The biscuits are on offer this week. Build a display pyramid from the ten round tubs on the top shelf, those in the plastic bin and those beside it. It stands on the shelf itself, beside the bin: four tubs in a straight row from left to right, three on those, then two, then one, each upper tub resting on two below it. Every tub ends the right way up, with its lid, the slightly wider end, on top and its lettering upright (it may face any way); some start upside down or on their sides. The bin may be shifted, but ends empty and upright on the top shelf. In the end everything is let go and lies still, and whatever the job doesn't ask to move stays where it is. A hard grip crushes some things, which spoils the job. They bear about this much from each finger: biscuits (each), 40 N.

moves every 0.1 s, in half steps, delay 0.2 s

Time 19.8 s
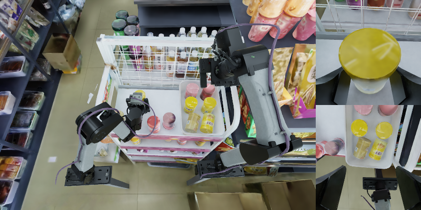C562 R549650349497589546600500507087 L469717373509512599600496491060

L510486498510508500490
L510486498510508498490
L507490496508506498490
L507490496508506498490
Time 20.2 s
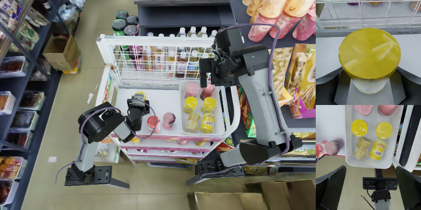C562 R549650349497589546600500507087 L469720373511514598599502489060

L507490496507506496490
L507490496507506496490
L507490496505504497490
L507490496505504497490
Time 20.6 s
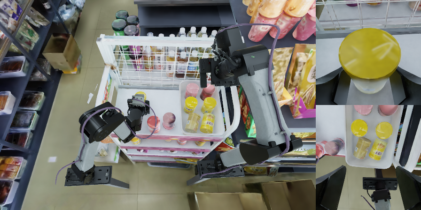C562 R549650349497589546600500507087 L469720373511513599599503488060

L505490497505504495490
L505490497505504495490
L505490497505504495490
L504490499505502497490
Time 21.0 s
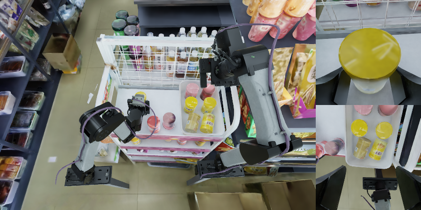C562 R549650349497589546600500507087 L470720372512513598599503487060

L502490501
L500490502
L500490502
L500492502
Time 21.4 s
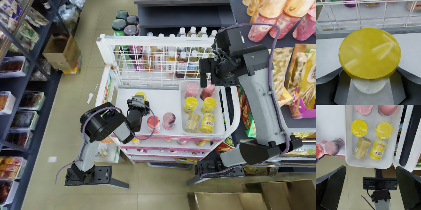C562 R549650349497589546600500507087 L470719372514511598599502486060

L500494502
L500496502
hold
hold
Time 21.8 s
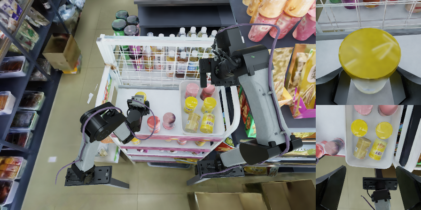C562 R549650349497589546600500507087 L470719372514510599599502486060

L500498500500498500527
L498498500500498500527
L499498502500498500520
hold
hold
